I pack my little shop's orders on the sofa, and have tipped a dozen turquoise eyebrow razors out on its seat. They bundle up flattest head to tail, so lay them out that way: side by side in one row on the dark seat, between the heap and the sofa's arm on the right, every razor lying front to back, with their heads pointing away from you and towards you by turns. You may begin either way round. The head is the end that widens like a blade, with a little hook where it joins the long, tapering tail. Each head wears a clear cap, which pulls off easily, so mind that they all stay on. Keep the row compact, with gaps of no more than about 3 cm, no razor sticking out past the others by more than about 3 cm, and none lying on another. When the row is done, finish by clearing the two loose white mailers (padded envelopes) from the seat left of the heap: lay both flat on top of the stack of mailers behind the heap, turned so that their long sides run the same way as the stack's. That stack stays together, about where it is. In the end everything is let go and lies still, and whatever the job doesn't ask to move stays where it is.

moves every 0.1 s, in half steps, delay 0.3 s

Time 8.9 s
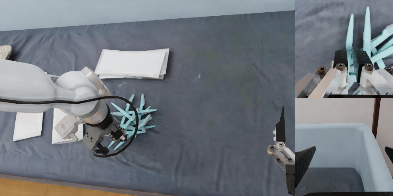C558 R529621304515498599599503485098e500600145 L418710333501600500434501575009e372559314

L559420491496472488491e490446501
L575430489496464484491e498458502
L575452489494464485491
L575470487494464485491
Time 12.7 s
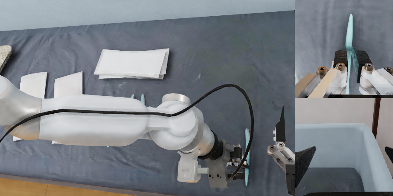C558 R529621304515498599599503485098e500600145 L501711305543590493411543515009e397590304

L498500500500500498514
L498500500500500500508
L498500500498500500505
hold
hold
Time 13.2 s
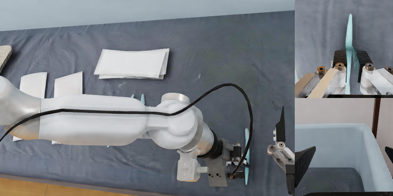C558 R529621304515498599599503485098e500600145 L500711306543590493411544514014e396590304

hold
L490482501502502502500
L480462505
L452450515505508505500
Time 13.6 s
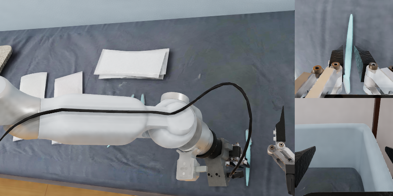C558 R529621304515498599599503485098e500600145 L500711306543590492411544514017e396590305

L427450527507512509500e436464517
L404456536510518513500e427460515
L395462540510518513500
L390468546510520515500
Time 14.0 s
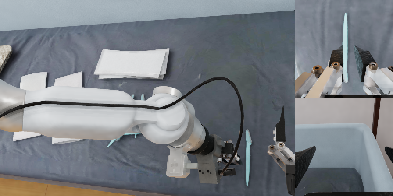C558 R529621304515498599599503485098e500600145 L496705306541591493411542517017e392586307

L383476545510520515500
L384482547510520515500e440458503
L381486546509520517500e443460498
L384488547509520517500
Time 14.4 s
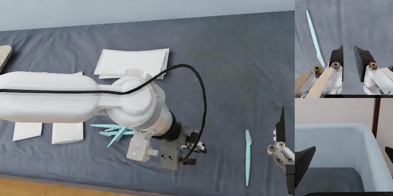C558 R529621304515498599599503485098e500600145 L473697315530595495411530534017e377576310

L384490547508522515500
L385496545506520515500
L385498545505520518500
L395500542504518516500e487454506
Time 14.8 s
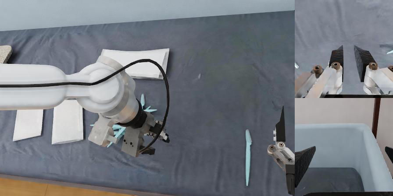C558 R529621304515498599599503485098e500600145 L450695324519598497415517550017e367567310

L403502542504514514500e495452509
L414506537504514514500
L426508531504512512500
L443508522501508508500
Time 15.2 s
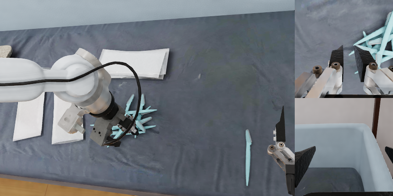C558 R529621304515498599599503485098e500600145 L429695332508600498422508562017e361560310

L452508519501506508500e520468513
L471504512e524470513
L487498508
L496498503
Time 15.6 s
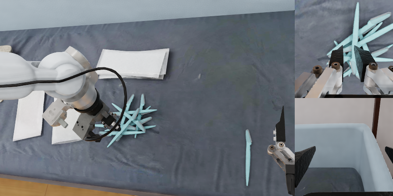C558 R529621304515498599599503485098e500600145 L416697337502600500427502568017e361555311

hold
hold
L503520504500498500506
L507540507500496500506
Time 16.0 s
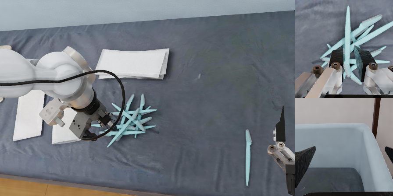C558 R529621304515498599599503485098e500600145 L414697338500600500428500569017e364553313

L506550501500498500505
L504548499e544518510
L500538500e542508512
L494528501
L496514503
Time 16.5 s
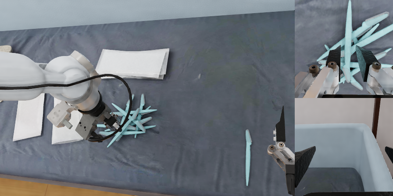C558 R529621304515498599599503485098e500600145 L415704339501600501427500568022e367557313

L497508496
hold
hold
hold
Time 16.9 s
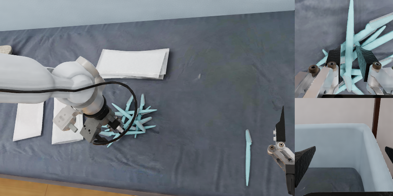C558 R529621304515498599599503485098e500600145 L415708339500600501427500568023e372558314

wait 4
L500500500500500500477
L500502500500500500477
L500502500500500500487
L500500500500500500491e511494505
L502480500500492500491e503476506
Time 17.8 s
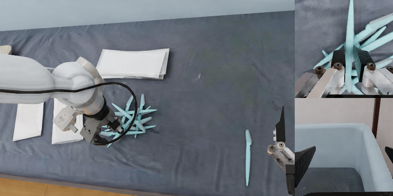C558 R529621304515498599599503485098e500600145 L415709339500600501427500568012e372558314

L502458500500484500491
L510448501500468498491
L516450500499454496491
L522458499499446494491
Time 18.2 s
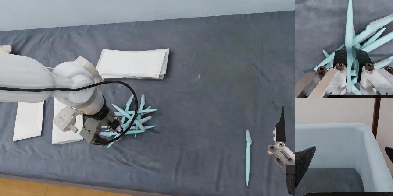C558 R529621304515498599599503485098e500600145 L415707339500600500424500565010e373557315

L520464499499442494491e479486495
L518470499497442496491e481492495
L518474499498442498491
L522480499499442496491
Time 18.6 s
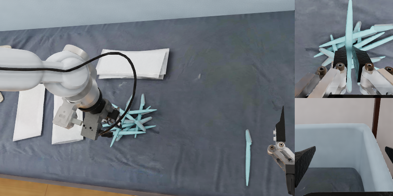C558 R529621304515498599599503485098e500600145 L418699338502600500409501541010e368553314

L519484493497442496491
L517484493495442497491
L520486495495442497491
L520488495495442497491
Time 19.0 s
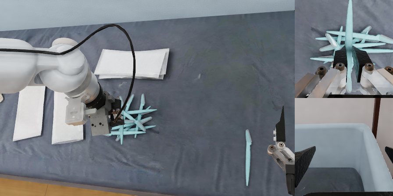C558 R529621304515498599599503485098e500600145 L422693338504600500400504493010e364553312

L519490493495442497491e476526485
L517490493495442497491e475530483
L519492491493440495491
L519492493493442497491
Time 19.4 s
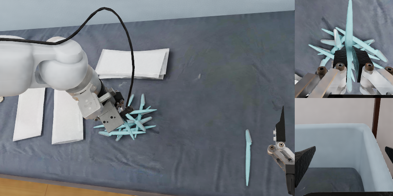C558 R529621304515498599599503485098e500600145 L426690338506600500413505451010e360555311

L520492495493442497491
L521492495493442497491
L518494495493442497491
L519494493493442497491
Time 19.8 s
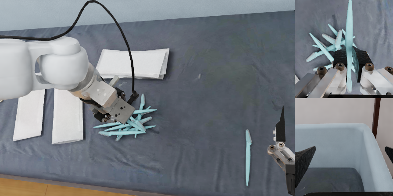C558 R529621304515498599599503485098e500600145 L429689337508600499442504419010e357561308

L519494493493442497491
L521496493492442497491
L514494498492444499491
L509492507494442503491
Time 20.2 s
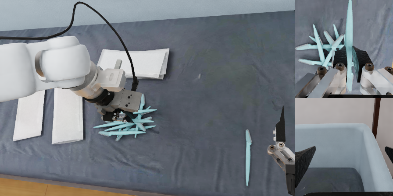C558 R529621304515498599599503485098e500600145 L433687337511599498483500402010e355565306

L507494505494442503491e538448525
L510496499492444501491
L512496498492444501491
L516498496490444499491e504504501
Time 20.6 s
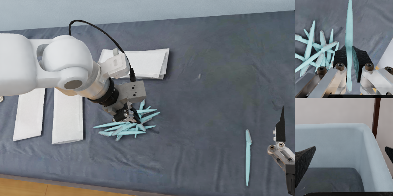C558 R529621304515498599599503485098e500600145 L438687336515599497526494404010e361555311

L515498494490444499491e504504501
L514498498490448499491
L516498496490452499491
L510500497494462499491
